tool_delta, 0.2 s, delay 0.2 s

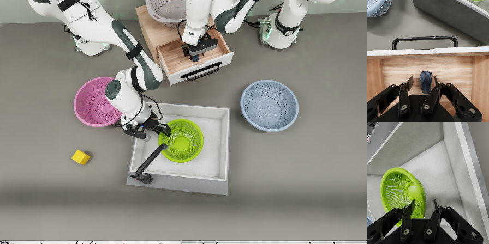R -123 952 289, 39 91 -17, -83 42 36, 57. L 33 882 659, 1 100 0, -93 1 -36, 63. Camera 1026, -3 94 34, 100 4 0

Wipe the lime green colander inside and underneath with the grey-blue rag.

R503498502504500501483 L496506507499500499489
